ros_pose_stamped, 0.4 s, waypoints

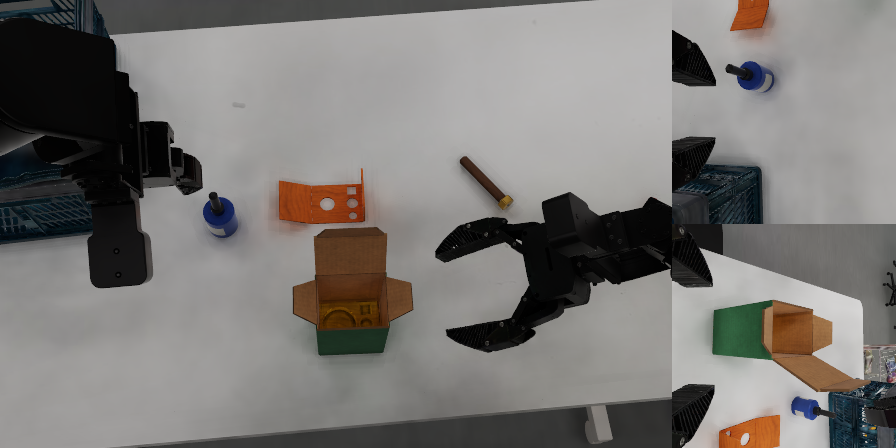R 387 -133 97, 2 82 -57, 100 -3 0, 84. L 537 177 150, 25 -1 -97, 3 100 0, 47. Camera 146 19 905, 39 -4 -92, -11 -99 0
right_pose: {position: {x: 0.3866, y: -0.1332, z: 0.0973}, orientation: {x: -0.637, y: -0.616, z: -0.331, w: 0.324}}
right_gripper: {position: 0.0843}
left_pose: {position: {x: 0.5367, y: 0.1765, z: 0.1500}, orientation: {x: 0.014, y: 0.992, z: -0.002, w: 0.128}}
left_gripper: {position: 0.0466}

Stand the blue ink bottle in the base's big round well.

right_pose: {position: {x: 0.3867, y: -0.1334, z: 0.0972}, orientation: {x: -0.637, y: -0.616, z: -0.331, w: 0.323}}
right_gripper: {position: 0.0836}
left_pose: {position: {x: 0.5276, y: 0.1528, z: 0.1756}, orientation: {x: 0.016, y: 0.992, z: -0.002, w: 0.128}}
left_gripper: {position: 0.0461}
